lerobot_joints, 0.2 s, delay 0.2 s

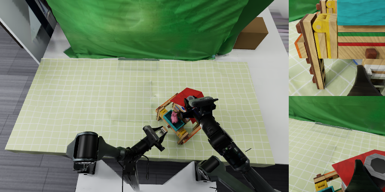R joints 39 43 -44 -33 34 37, 249 -184 307, 85 31 -43, 34 -94 0, 32. L joints -87 104 -34 -46 -57 21, 164 -88 110, 65 -71 -27, -74 -67 -3, 31. Camera -83 -6 977, 45 3 -89, 5 -100 0
{"right_j1.pos": 39.3, "right_j2.pos": 43.1, "right_j3.pos": -43.9, "right_j4.pos": -33.0, "right_j5.pos": 34.1, "right_j6.pos": 37.3, "right_grip.pos": 32, "left_j1.pos": -86.5, "left_j2.pos": 104.4, "left_j3.pos": -34.2, "left_j4.pos": -45.7, "left_j5.pos": -56.7, "left_j6.pos": 21.1, "left_grip.pos": 31}

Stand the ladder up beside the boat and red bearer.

{"right_j1.pos": 39.2, "right_j2.pos": 44.2, "right_j3.pos": -41.9, "right_j4.pos": -31.3, "right_j5.pos": 36.6, "right_j6.pos": 37.0, "right_grip.pos": 0, "left_j1.pos": -86.3, "left_j2.pos": 104.1, "left_j3.pos": -34.7, "left_j4.pos": -45.4, "left_j5.pos": -56.6, "left_j6.pos": 20.2, "left_grip.pos": 0}
